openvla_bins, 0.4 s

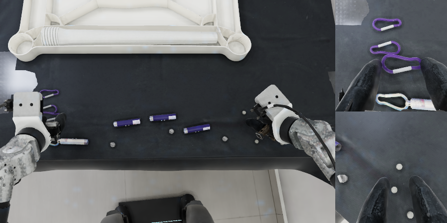R 201 14 708, -40 -20 90, 75 -63 19, 22. L -264 12 688, -3 -40 92, 100 -3 2, 46. Camera 719, 3 -26 -96

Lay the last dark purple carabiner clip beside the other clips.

128 128 128 128 128 128 72 120 132 131 128 127 125 131
